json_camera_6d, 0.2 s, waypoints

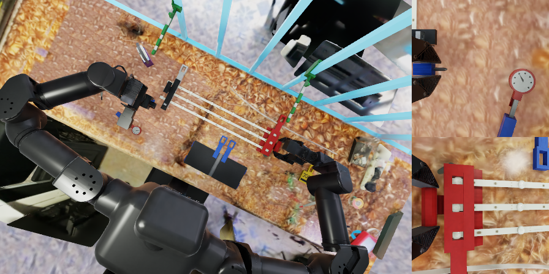R 354 48 983, -32 -17 93, 45 -89 -1, 56. L -259 -153 935, -1 -1 100, -90 -44 -2, 18. Camera 996, 0 2 -100
{"right": {"position": [0.354, 0.048, 0.983], "rotation": [-0.834, -0.418, -0.360, 0.453, -0.892, -0.013], "gripper": 0.056}, "left": {"position": [-0.259, -0.153, 0.935], "rotation": [-0.437, 0.899, 0.006, -0.899, -0.437, -0.017], "gripper": 0.018}}

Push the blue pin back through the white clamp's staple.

{"right": {"position": [0.354, 0.049, 0.983], "rotation": [-0.834, -0.417, -0.360, 0.451, -0.892, -0.013], "gripper": 0.014}, "left": {"position": [-0.229, -0.167, 0.916], "rotation": [-0.444, 0.895, 0.027, -0.896, -0.444, -0.010], "gripper": 0.000}}
